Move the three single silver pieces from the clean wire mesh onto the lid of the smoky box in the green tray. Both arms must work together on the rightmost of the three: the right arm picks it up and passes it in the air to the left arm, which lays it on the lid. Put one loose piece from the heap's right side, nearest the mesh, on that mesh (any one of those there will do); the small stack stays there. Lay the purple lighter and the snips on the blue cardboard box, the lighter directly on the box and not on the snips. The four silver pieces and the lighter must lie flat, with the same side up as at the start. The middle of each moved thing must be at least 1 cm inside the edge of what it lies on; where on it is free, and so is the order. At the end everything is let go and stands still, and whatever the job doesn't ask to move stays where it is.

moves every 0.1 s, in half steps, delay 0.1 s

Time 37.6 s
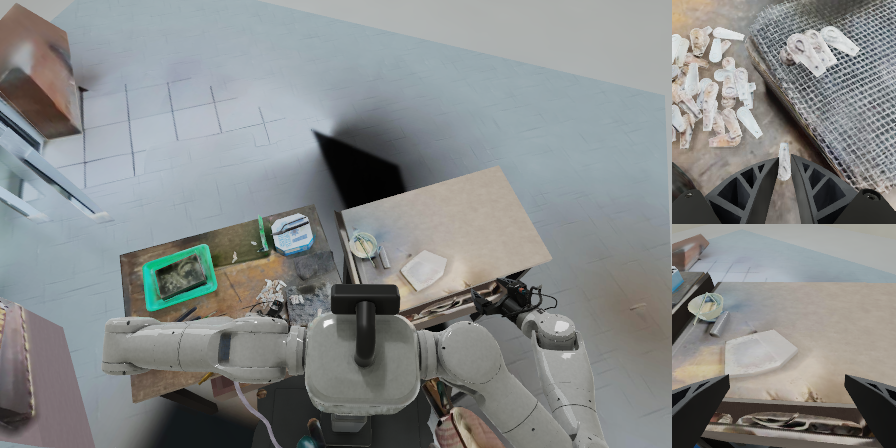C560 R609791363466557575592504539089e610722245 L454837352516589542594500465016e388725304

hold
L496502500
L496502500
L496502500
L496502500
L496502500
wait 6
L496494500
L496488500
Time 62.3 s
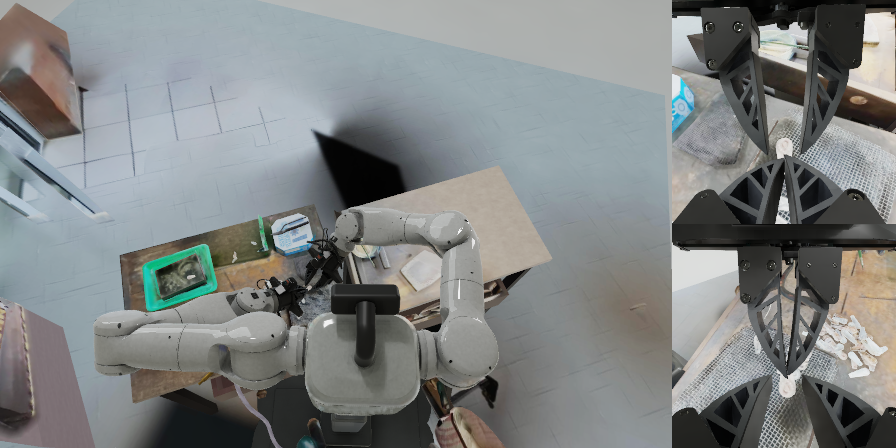C560 R478812372447571454435500576024e571722368 L474814369556569547565500424008e387717303

R598476531502522496500 L473500506
R627476520503528494500 L436500516500494502500
R636476505503530494500 L412500522500490502500
R631478498503530494500 L389500528500488504500
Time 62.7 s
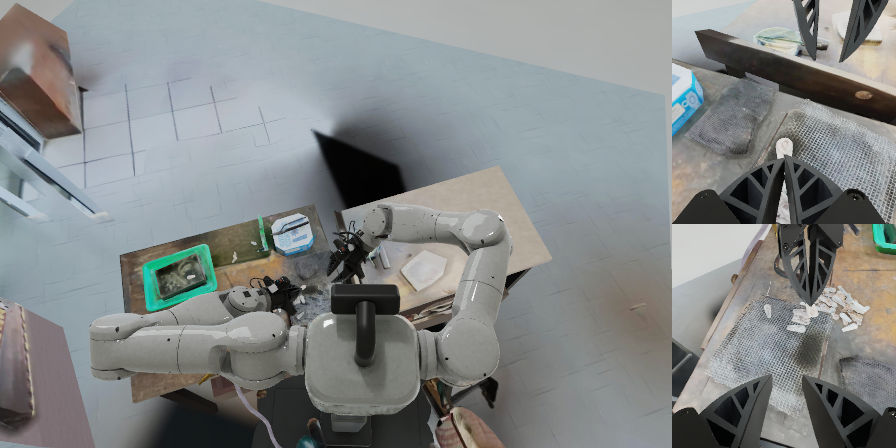C560 R498807377442573465448500586024e589715363 L467814370556569547566498425008e387714300

R621480497503528494500 L381500527500488504500
R599484497500522496500 L377500531502488504500
R581488497500518498500 L377502529502488504500
R553492497500512498500 L377500529500488502500
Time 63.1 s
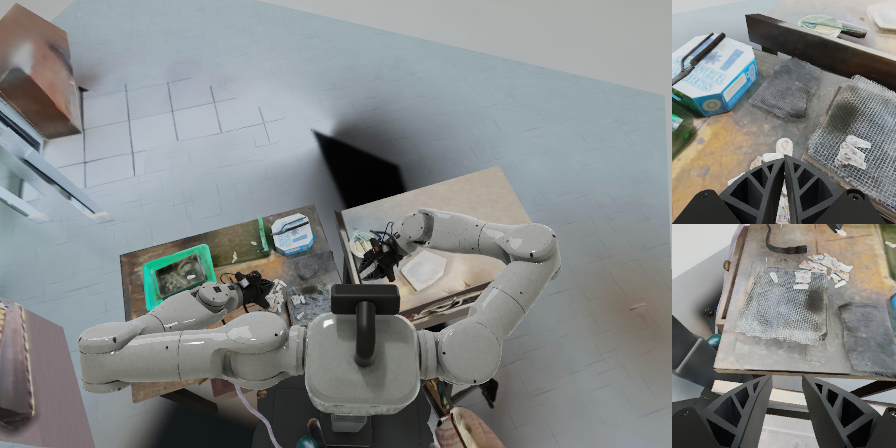C560 R521803378439576477465500594024e609710351 L444814375551569550571498430008e387709294

R532496497500508498500 L377500527500488502500
R514498497 L377498529502488504500e501486506
R506502499 L379498527500488504500e499490512
L380508517496488504500
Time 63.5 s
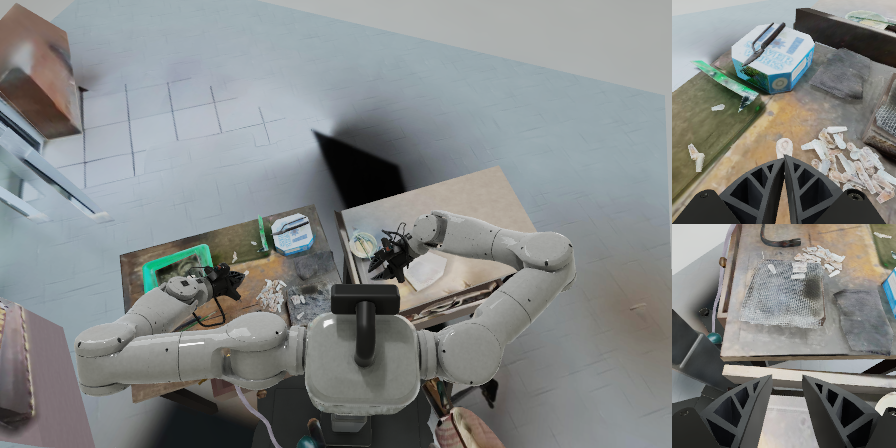C560 R526802377438576480470500595024e614709345 L420813382547569555576499436008e387707294

R502502498 L384508519498488504500
R502502498 L385502525500490502500
R502502498 L385500527500490502500
R502502498 L383500529500490502500
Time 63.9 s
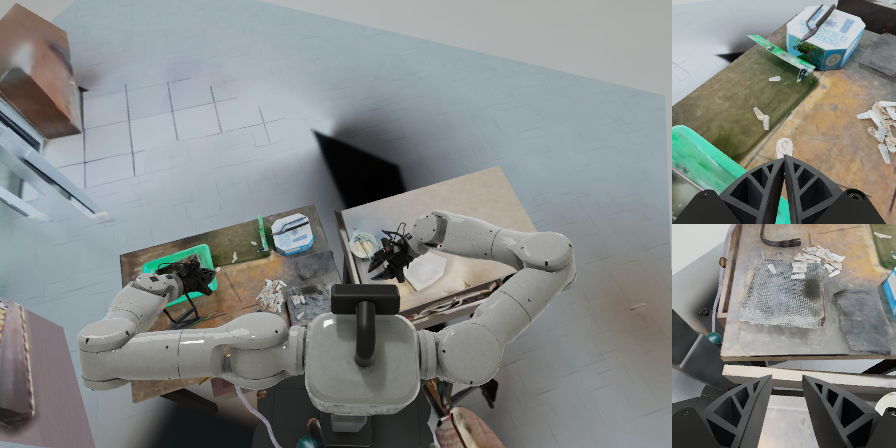C560 R526802377438576480470500595024e614709345 L396814385542571556581498442008e387709297

R502502498 L385502529500490502500
L399516527502490504500
L413530524502490502500
L449548511498494500500
